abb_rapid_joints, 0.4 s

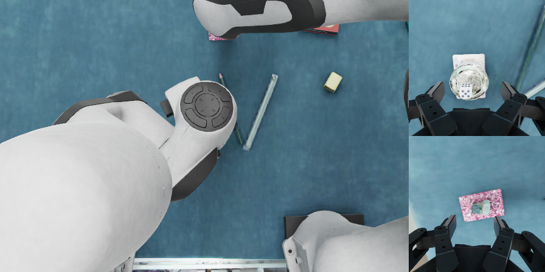R joints -5 25 26 -125 -20 147 93, 522 -37 72, 2 1 -100, -98 20 -2, 56. L joints -25 -1 -23 -168 -7 167 -112, 222 11 52, -2 -1 -100, 44 -90 0, 82. Camera 122 37 869, 14 -4 -99, -3 -100 4
T_ROB_R: MoveAbsJ [-4.6,25.2,26.0,-124.9,-20.2,147.5,92.8], vmax, fine, tool0;
T_ROB_R: g_MoveTo 56.3;
T_ROB_L: MoveAbsJ [-25.2,-1.0,-23.2,-168.4,-6.9,166.8,-112.5], vmax, fine, tool0;
T_ROB_L: g_MoveTo 81.9;

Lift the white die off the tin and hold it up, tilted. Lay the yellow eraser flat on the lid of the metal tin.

T_ROB_R: MoveAbsJ [-15.0,14.1,32.2,-135.8,-14.2,146.7,68.4], vmax, fine, tool0;
T_ROB_R: g_MoveTo 56.2;
T_ROB_L: MoveAbsJ [-27.2,-6.1,-23.8,-170.7,-11.0,164.9,-110.9], vmax, fine, tool0;
T_ROB_L: g_MoveTo 81.8;
